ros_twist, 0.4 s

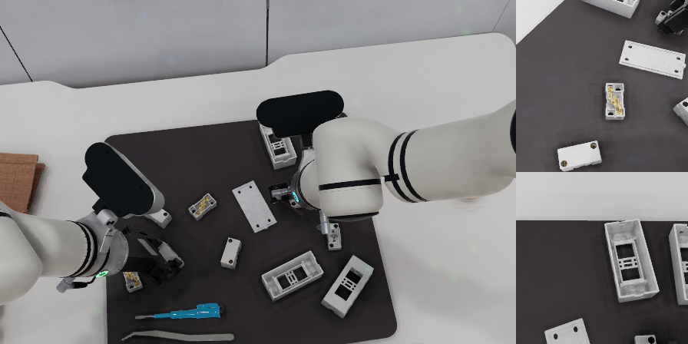R 442 -68 24, 38 2 -92, 6 -100 1, 35. L 365 130 35, 24 -33 -91, -81 -59 0, 35. Camera 92 34 789, 45 -6 -89, -13 -99 0

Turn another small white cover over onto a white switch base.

right_twist: {linear: {x: 0.001, y: -0.001, z: 0.000}, angular: {x: 0.00, y: 0.00, z: 0.00}}
right_gripper: {position: 0.031}
left_twist: {linear: {x: -0.001, y: -0.002, z: -0.003}, angular: {x: 0.00, y: 0.01, z: 0.00}}
left_gripper: {position: 0.000}
